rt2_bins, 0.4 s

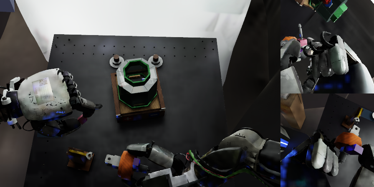R 309 5 86, 68 50 -54, 69 -19 70, 55, tips 39 111 69, 42 30 76, 23 74 2, 36 73 -13, 47 71 -29. L 401 106 131, -31 -59 -75, 51 -77 40, 12, tips 34 -90 74, 32 -48 77, 25 -73 17, 41 -70 5, 56 -67 -8. Camera 165 -14 701, 46 -1 -89, -2 -100 0

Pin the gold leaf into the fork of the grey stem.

0 129 131 126 129 127 129 227 128 128 128 128 128 128 128 128 128 128 128 128 128 128 128 114 125 136 107 169 155 255 128 128 128 128 128 128 128 128 128 128 128 128 128 128 128
